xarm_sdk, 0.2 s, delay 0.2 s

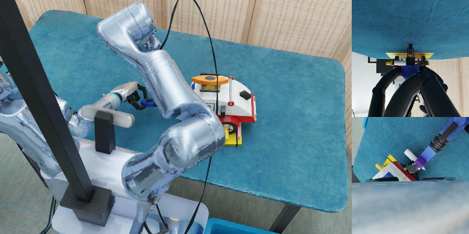R 414 -37 170, -20 -52 -83, 62 59 -52, 34, tips -8 96 117, -25 122 142, -25 80 84, -39 82 69, -57 80 62. L 387 35 63, 17 -87 -46, 98 19 0, 27, tips 26 93 114, 56 115 140, 46 80 85, 53 84 62, 67 80 48. Camera -353 -277 1058, 57 15 -80, 27 -96 1
right.set_servo_cartesian([413.8, -37.1, 169.9, -147.9, 11.7, 140.8])
right.set_gripper_position(273)
right.move_thumb(-8.4, 95.6, 116.8)
right.move_index(-25.0, 121.9, 141.6)
right.move_middle(-24.6, 80.5, 83.6)
right.move_ring(-39.2, 82.0, 69.1)
right.move_little(-56.7, 80.0, 61.6)
left.set_servo_cartesian([387.4, 34.5, 63.1, -179.8, 62.4, 101.3])
left.set_gripper_position(227)
left.move_thumb(26.2, 93.4, 114.0)
left.move_index(55.7, 115.5, 139.5)
left.move_middle(46.2, 79.9, 84.7)
left.move_ring(53.1, 84.2, 61.8)
left.move_little(66.8, 80.2, 48.3)

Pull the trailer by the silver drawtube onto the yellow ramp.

right.set_servo_cartesian([411.1, -33.6, 160.7, -144.7, 14.5, 144.6])
right.set_gripper_position(324)
right.move_thumb(-8.4, 95.7, 116.6)
left.set_servo_cartesian([387.6, 34.7, 63.1, -179.8, 62.4, 101.3])
left.set_gripper_position(0)
left.move_thumb(26.4, 93.2, 114.4)
left.move_index(55.7, 115.2, 139.4)
